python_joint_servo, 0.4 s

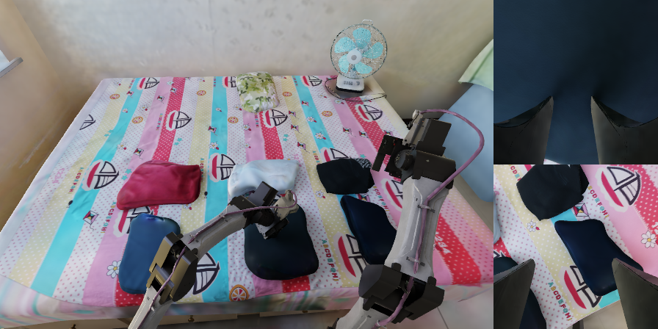R joints -30 102 124 -60 0 0, 392 -499 356, 69 -39 -61, -49 -87 -1, 86. L joints -46 137 121 -39 18 20, 370 -157 70, 15 -59 -79, -95 -31 5, 42. Camera -58 -37 894, 68 -4 -73, -7 -100 -1
right.servo_j([-0.517, 1.777, 2.167, -1.044, -0.005, 0.006])
right.gripper.move(0.086)
left.servo_j([-0.796, 2.400, 2.105, -0.689, 0.308, 0.351])
left.gripper.move(0.042)

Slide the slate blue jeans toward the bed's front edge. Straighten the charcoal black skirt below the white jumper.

right.gripper.move(0.087)
left.servo_j([-0.710, 2.037, 1.989, -0.788, 0.240, 0.249])
left.gripper.move(0.064)
